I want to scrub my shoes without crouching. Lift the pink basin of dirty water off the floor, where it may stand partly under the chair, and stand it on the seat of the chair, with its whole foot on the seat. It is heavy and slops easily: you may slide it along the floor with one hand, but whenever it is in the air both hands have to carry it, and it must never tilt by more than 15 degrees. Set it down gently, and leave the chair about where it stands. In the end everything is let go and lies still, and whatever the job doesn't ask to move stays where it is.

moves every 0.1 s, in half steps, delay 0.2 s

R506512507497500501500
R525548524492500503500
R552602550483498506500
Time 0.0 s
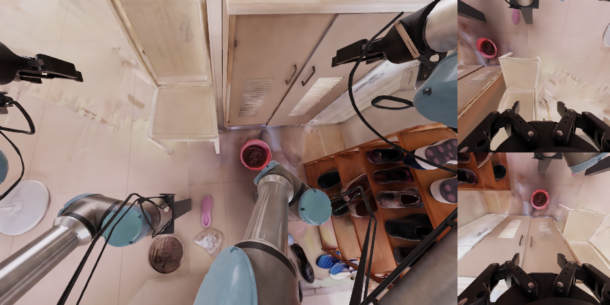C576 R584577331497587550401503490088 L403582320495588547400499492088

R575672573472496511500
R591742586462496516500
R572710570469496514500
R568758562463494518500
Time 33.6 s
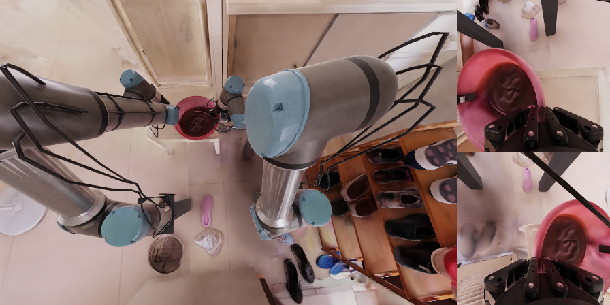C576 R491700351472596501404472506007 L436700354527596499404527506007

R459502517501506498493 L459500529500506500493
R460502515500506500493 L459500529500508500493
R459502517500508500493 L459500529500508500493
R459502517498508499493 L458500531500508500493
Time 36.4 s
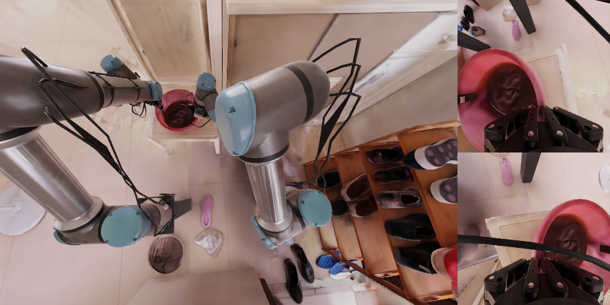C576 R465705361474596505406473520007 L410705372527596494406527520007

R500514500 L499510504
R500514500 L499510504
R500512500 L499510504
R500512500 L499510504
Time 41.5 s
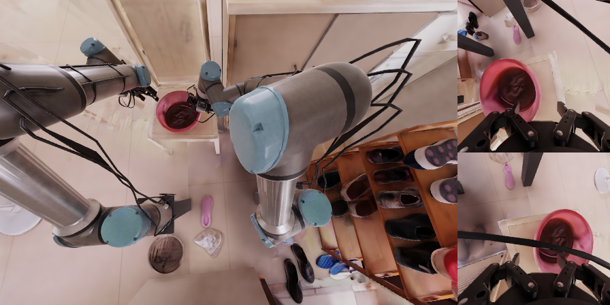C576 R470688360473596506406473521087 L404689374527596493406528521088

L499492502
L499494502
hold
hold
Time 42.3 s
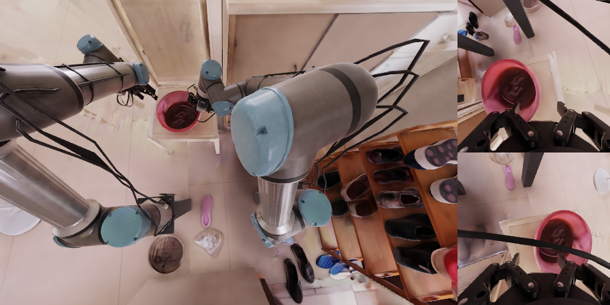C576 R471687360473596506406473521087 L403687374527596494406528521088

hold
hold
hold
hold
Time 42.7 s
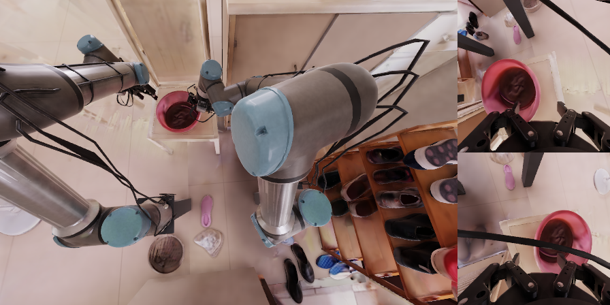C576 R471687360473596506406473521087 L403687374527596494406528521088

hold
hold
hold
hold
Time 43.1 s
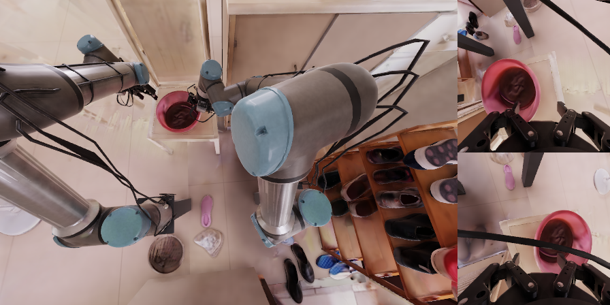C576 R471687360473596506406473521087 L403687374527596494406527521088

hold
hold
hold
hold
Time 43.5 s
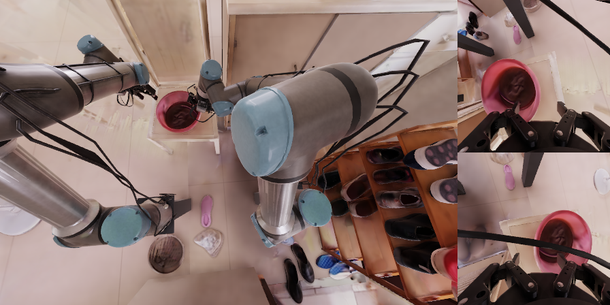C576 R471687360473596506406473521087 L403687374527596494406528521088

done
